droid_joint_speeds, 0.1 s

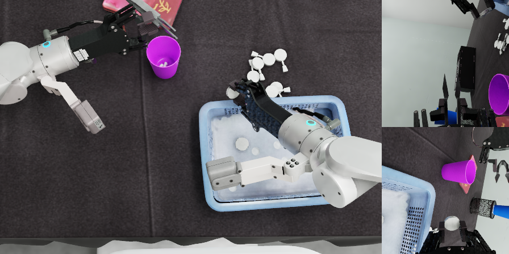R joints 73 68 -114 -129 -9 31 2, 382 -88 114, 63 48 -61, 55 26 79, 25. L joints -54 43 90 -66 37 -39 42, 494 66 150, 36 -93 7, -12 -12 -99, 26. Camera 132 8 846, 25 -2 -97, 0 -100 2

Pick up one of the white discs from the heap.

[0.10, 0.15, -0.05, -0.20, 0.19, 0.29, 0.53, 0.74, 0.00, 0.00, 0.00, 0.00, 0.00, 0.00, 0.00, 0.66]
